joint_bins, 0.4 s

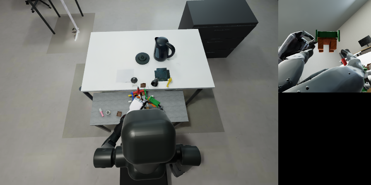R joints 17 -3 25 -29 42 -6 -28, 329 -102 123, 65 54 54, 76 -49 -42, 55, tips -2 92 169, -4 166 182, -10 98 117, -31 99 119, -48 100 120. L joints -12 12 -33 -23 71 -3 11, 362 -28 179, 59 -69 -43, 30 -31 90, 13, tips -6 115 157, -7 156 166, 8 110 110, 33 113 109, 41 114 111. Camera 40 24 1092, 40 1 -92, -2 -100 -2

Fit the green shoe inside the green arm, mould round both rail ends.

123 123 125 135 111 129 133 177 128 128 128 128 128 128 128 128 128 128 128 128 128 128 128 128 128 128 128 128 128 128 0 128 128 128 128 128 128 128 128 128 128 128 128 128 128 128
